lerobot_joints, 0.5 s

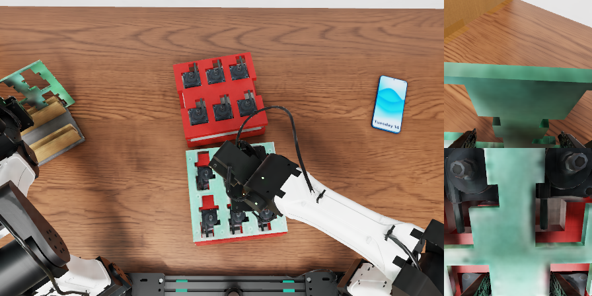R joints 51 89 61 -56 4 45, 190 -34 110, 12 3 -99, 10 -99 -2, 36. L joints 36 98 47 22 3 0, 388 521 152, 74 48 -47, 55 -84 0, 48. Camera 31 31 903, 32 0 -95, -1 -100 0
{"right_j1.pos": 51.1, "right_j2.pos": 88.8, "right_j3.pos": 61.4, "right_j4.pos": -56.0, "right_j5.pos": 4.1, "right_j6.pos": 45.2, "right_grip.pos": 38, "left_j1.pos": 36.3, "left_j2.pos": 97.7, "left_j3.pos": 47.5, "left_j4.pos": 22.0, "left_j5.pos": 3.0, "left_j6.pos": 0.3, "left_grip.pos": 50}

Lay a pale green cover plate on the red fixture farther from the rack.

{"right_j1.pos": 50.9, "right_j2.pos": 89.7, "right_j3.pos": 60.4, "right_j4.pos": -55.4, "right_j5.pos": 2.9, "right_j6.pos": 44.6, "right_grip.pos": 0, "left_j1.pos": 36.2, "left_j2.pos": 97.7, "left_j3.pos": 48.6, "left_j4.pos": 21.9, "left_j5.pos": 2.7, "left_j6.pos": 1.1, "left_grip.pos": 51}
